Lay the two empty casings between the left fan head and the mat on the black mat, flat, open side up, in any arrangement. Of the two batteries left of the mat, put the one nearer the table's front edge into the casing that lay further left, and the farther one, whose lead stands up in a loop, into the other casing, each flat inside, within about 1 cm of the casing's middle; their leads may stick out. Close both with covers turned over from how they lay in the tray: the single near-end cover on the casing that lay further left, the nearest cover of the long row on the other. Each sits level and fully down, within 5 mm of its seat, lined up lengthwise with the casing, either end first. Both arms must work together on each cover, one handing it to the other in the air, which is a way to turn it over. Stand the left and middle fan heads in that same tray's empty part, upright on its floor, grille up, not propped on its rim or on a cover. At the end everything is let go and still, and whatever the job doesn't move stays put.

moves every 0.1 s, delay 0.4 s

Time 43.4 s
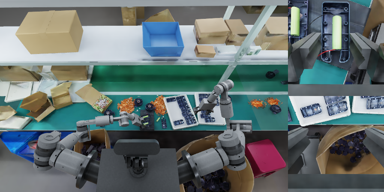C557 R613791390498600502600502499076e648757349 L502852396544588514532499405043e393763356

L502508499
L502507497
L502506496
L501505497
L501504497
L501504498
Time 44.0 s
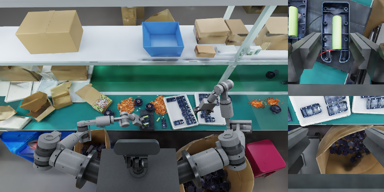C557 R613791390498600502600502499076e648757349 L503854396545588514532499405043e394763355

L500504499
L500503500
L500502500
L500501499500500500514
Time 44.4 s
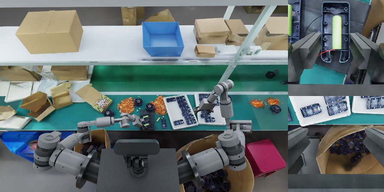C557 R613791390498600502600502499076e648757349 L503856395545588514532499405043e395764354

L501500499500500500511
L500500500500500500508
hold
hold
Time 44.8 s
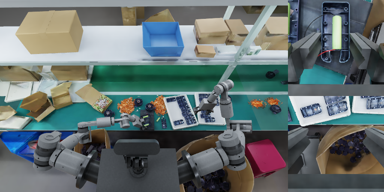C557 R613791390498600502600502499076e648757349 L503857395545588514532499405044e395764354

hold
L499496502
L499491505
L499482504
L500475501
L500481500500501500505
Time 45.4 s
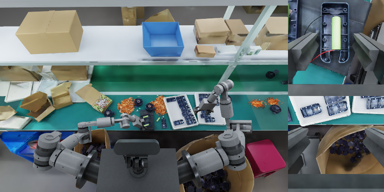C557 R613791390498600502600502499076e648757349 L503857394545588514532499405053e395764354

L499490500500500500505
L500496500
hold
hold
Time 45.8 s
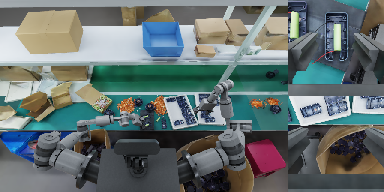C557 R613791390498600502600502499076e648757349 L503849395545588514531499405053e394763356

hold
R499501501500499500500e500500500
R495503503500495500500e499500501
R491507505500490500500e499500502
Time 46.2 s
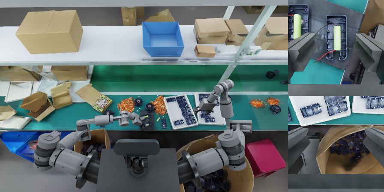C557 R613792390498600502600502499076e648757349 L503848395545588514532499405056e393762357

R487511507500486500500e498500502
R482514509500482500500e497499504
R479517510500479501500e497499505
R477520510500477501500e497499505
R475523510500475500500e496498506
R475525509500472500500e496498507
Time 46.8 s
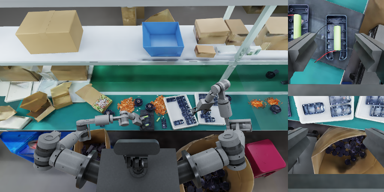C557 R609795393498600502599502517076e647757350 L503847395545588514532499405056e393762357

R475528508500471500500e496498507
R476531508500472500500e496497507
R478532507500472501500e496496507
R481532507500472500500e497496508
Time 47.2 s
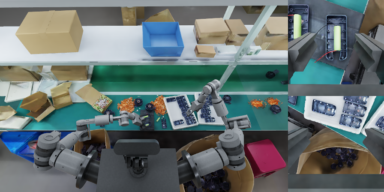C557 R599805397496600501585503553076e646756352 L503847395545588514532499405056e393762357

R483533506500472500500e496495509
R486533506500473500500e497496508
R491533506501475499500e497496507
R494530507501477499500e498495507
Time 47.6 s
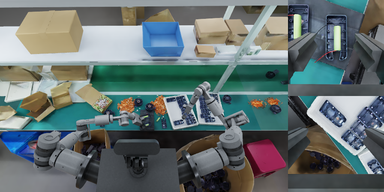C557 R589818400496600499553503585076e645755355 L503847395545588514532499405056e393762357

R498528507501479499500e498495507
R500525507501481499500e499496505
R502523506501483499500e499496505
R503519506501486499500e500496504
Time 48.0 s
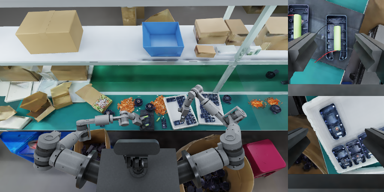C557 R584832403497600498515503599076e644753358 L503847395545588514532499405056e393762357

R503515505501490499500e499497504
R502510504501493499500e499497503
R502505503500495499500e500499502
R501502501e500500500
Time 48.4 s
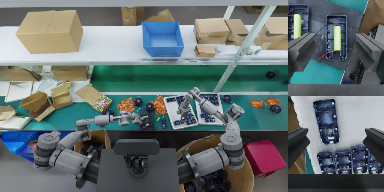C557 R584843406499600499486501599076e643751360 L503847395545588514532499405056e393762357

hold
hold
hold
hold
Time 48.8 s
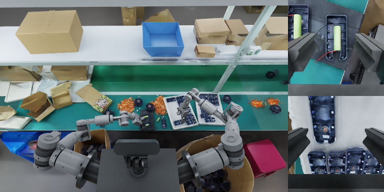C557 R585847407500600499476501597076e643750361 L503847395545588514532499405056e393762357

R499502499500498500495
R498504497500496500495
R498505498500498500489
R500506499500500500489e497510493
R500506500500500500489e497511492
R500507499500500500489
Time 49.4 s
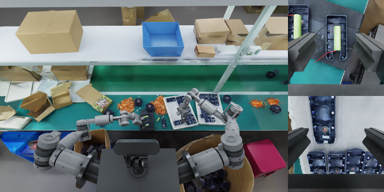C557 R585847407500600499474501597073e642751361 L503847395545588514532499405056e393762357

R500507500500500500489
R500507500500500500489
R500507500500500500489
R500508500500500500489
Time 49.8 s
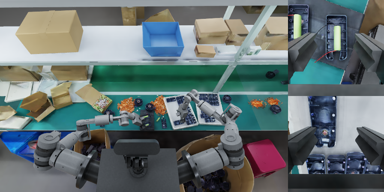C557 R584850407500600499473501596056e641754360 L503847395545588514532499405056e393762357

R500507500500500500489
R500505499500500500489
R500503500500500500492
hold
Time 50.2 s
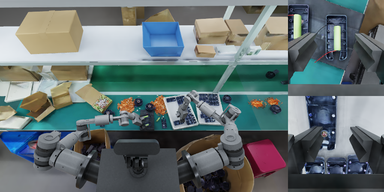C557 R584853407500600499473501596038e640755359 L503847395545588514532499405056e393762357

R500500500500500500489
R500500500500500500495
R500500500500500500491
R501500500500500500494
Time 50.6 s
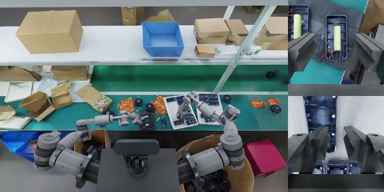C557 R584855407500600499473501596022e640755359 L503847395545588514532499405056e393762357

R500500500500500500495
R500500500500500500495
hold
hold
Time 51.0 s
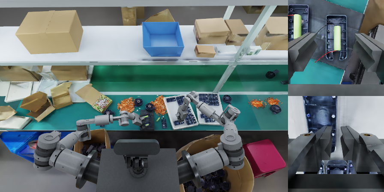C557 R584855407500600499473501596009e640755359 L503847395545588514532499405056e393762357

hold
R502481500500500500505
R504461501
R503471502
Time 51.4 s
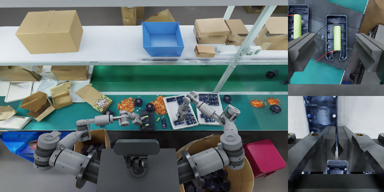C557 R584855407500600499473501596003e640755359 L503847395545588514532499405056e393762357

R501488501
R500496500e500503497
Re499505496
hold
hold
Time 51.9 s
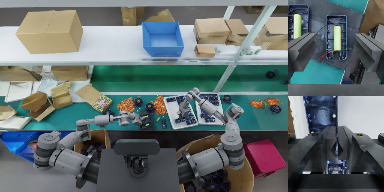C557 R585844407500600500473500596003e643752360 L503847395545588514532499405056e393762357

hold
hold
R496501498499502502500e500502498
R486502491497507505500e498506495
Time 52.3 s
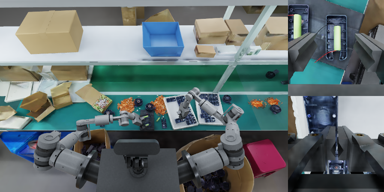C557 R585844407500600500473500596003e642753359 L503847395545588514532499405056e393762357

R472502482493513510500e494512492
R459501474488519514500e491517487
R450498469484526517500e489521483
R443493467480530520500e487525478
R441486468475534522500e486527474
R442478472471537523500e485527470
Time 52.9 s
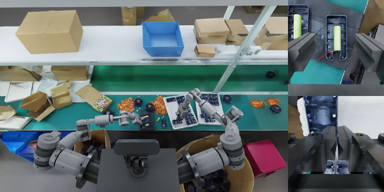C557 R576844402489599493487506599003e641757356 L503847395545588514532499405056e393762357

R448472478467537524500e485527466
R457466488464538524500e485525465
R470464498462537524500e486523462
R485466507461536524500e486520462
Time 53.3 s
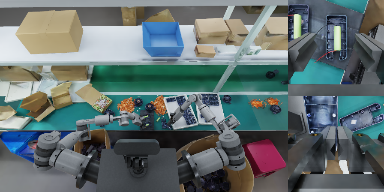C557 R552839389452584476528541587003e635767347 L503847395545588514532499405056e393762357

R499470515461534524500e488518462
R513477518464531523500e489514464
R524484519468527522500e491511466
R530491517472523520500e493508471
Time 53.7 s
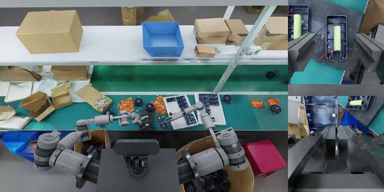C557 R536824386413545479539588526003e629777332 L503847395545588514532499405056e393762357

R530495515477519516500e494506475
R525499510484514512500e495504482
R515501505491508507500e498502489
R506500502497503502500e499501496
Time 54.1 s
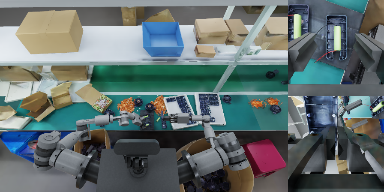C557 R543815394401509508505593465003e625783317 L503847395545588514532499405056e393762357

hold
hold
hold
hold
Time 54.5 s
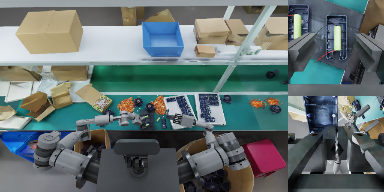C557 R551814397403497525484583447003e623785310 L503847395545588514532499405056e393762357

L504498500498498499500e502500500
L515492499492491493500e505503497
L530484498483482486500e508506493
L541476498475475481500e512508490
L548468499469471477500e515510487
